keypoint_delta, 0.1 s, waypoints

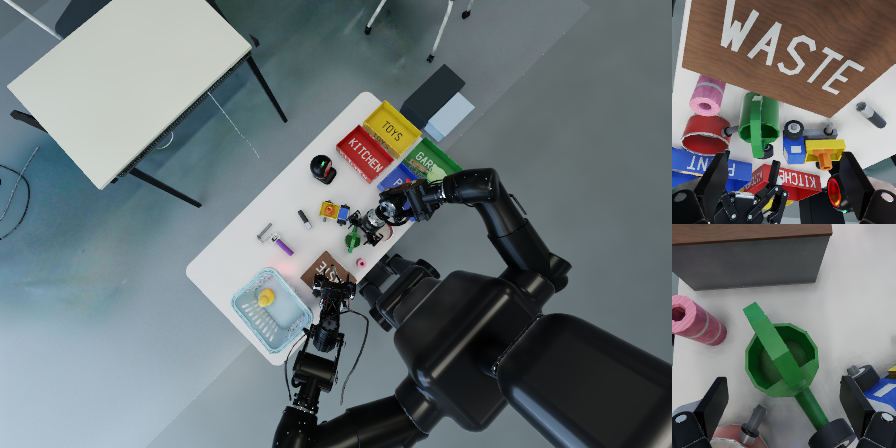R 85 948 43, -35 87 -35, -69 1 73, 86. L 0 862 -99, 9 87 49, -97 -4 24, 83. Camera 1047, 0 100 10, 100 0 0

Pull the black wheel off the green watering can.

R495507492503499497495499502 L500500500495500501504500499
